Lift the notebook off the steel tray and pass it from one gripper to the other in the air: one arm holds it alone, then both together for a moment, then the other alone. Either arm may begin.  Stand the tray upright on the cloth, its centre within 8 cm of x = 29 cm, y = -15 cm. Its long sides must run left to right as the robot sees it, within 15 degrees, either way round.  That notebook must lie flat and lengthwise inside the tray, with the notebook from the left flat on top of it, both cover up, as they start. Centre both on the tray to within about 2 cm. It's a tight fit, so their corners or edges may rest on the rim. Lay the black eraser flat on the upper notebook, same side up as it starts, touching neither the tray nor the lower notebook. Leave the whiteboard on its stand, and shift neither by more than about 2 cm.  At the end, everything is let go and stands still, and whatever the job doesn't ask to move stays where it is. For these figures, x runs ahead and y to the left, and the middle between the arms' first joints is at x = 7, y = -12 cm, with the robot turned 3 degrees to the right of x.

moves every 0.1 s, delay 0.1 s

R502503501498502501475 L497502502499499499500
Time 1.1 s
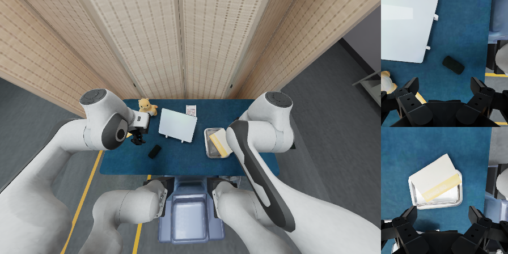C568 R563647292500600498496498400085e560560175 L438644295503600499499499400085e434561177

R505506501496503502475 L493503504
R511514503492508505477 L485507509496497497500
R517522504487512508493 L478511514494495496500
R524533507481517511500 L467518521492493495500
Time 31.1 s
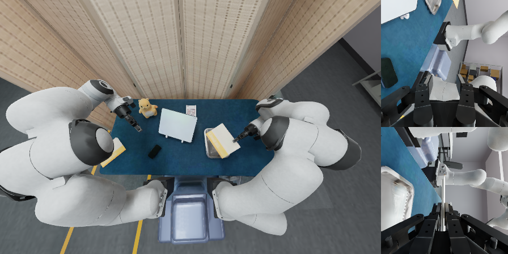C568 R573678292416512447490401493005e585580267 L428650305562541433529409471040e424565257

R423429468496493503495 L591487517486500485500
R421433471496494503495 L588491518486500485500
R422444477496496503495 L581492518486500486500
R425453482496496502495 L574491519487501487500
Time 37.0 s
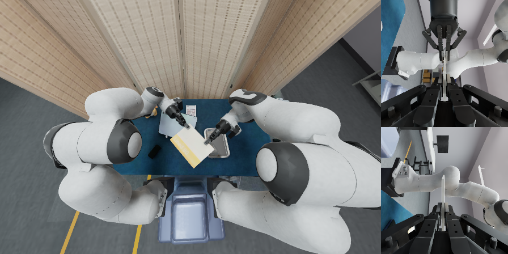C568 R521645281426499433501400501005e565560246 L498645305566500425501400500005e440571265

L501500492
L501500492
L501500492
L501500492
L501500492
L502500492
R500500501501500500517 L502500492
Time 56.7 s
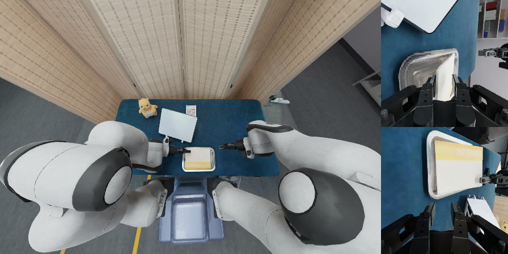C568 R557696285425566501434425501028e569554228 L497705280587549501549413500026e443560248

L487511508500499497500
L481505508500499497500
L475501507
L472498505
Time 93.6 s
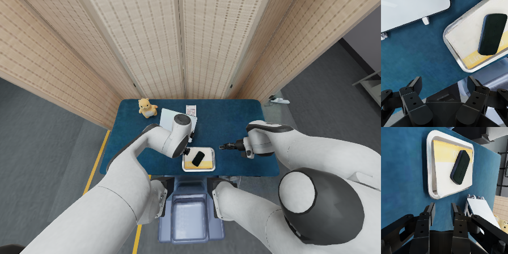C568 R557696285425566501434425501028e569554228 L481679278485597479583501444075e445554200

hold
hold
hold
hold
hold
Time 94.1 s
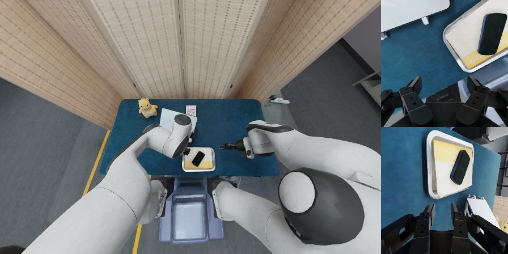C568 R557696285425566501434425501028e569554228 L481679277485597479582501443075e445554199

hold
hold
hold
hold
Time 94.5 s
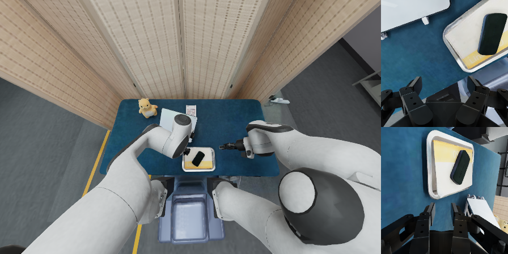C568 R557696285425566501434425501028e569554228 L481679277485597479582501443075e445554199

hold
hold
hold
hold
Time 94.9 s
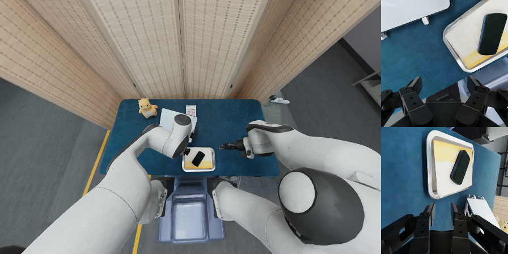C568 R557696285425566501434425501028e569554228 L481679277485597479582501443075e445554199

hold
hold
hold
hold
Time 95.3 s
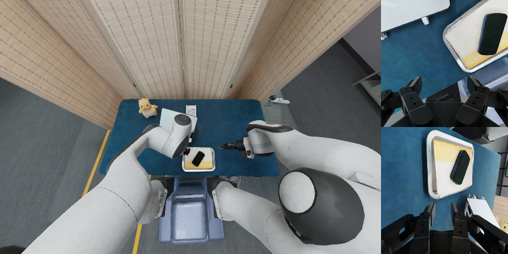C568 R557696285425566501434425501028e569554228 L481679277485597479582501443075e445554199

done
